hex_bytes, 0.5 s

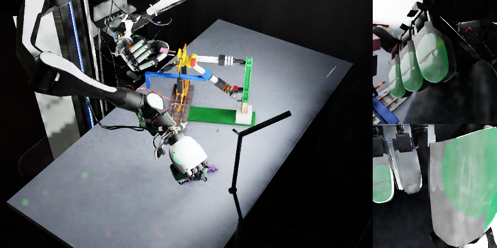R 12 1009 820, 39 87 30, -57 -3 82, 29, tips 33 99 73, 35 46 78, 22 75 8, 38 73 -4, 53 71 -16. L -71 786 1128, 98 12 -17, -17 -3 -98, 23, tips 27 -97 78, 26 -47 80, 19 -74 16, 36 -73 4, 52 -73 -7. Camera 1044, 0 70 71, 100 0 0

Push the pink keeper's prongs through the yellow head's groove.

800800800800800800A378008008008008008008008008008008008008008008007FC7F98518227FE83BEBE800800800800800800800800800800800800800800800
